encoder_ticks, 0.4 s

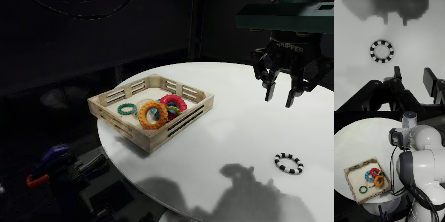R joints -20 17 1 -118 -6 138 -16, 571 -209 168, 4 -6 -100, -3 100 -6, 36. Camera 166 -326 359, 56 64 -53, 75 -66 1
1819,2237,2055,709,1984,3613,1863,36

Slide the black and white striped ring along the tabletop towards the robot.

1755,2403,2055,891,2023,3566,1770,36
